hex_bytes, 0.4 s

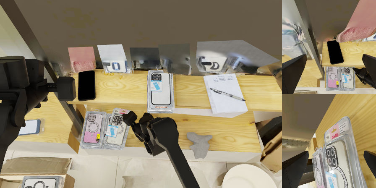R -73 1039 430, -60 46 65, 42 88 -24, 86. L -272 557 358, 3 64 77, 100 1 -4, 86. Camera 1100, -1 87 49, 100 1 0

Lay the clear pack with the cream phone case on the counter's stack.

8167C58A77FF7F7802000800800800800800800000
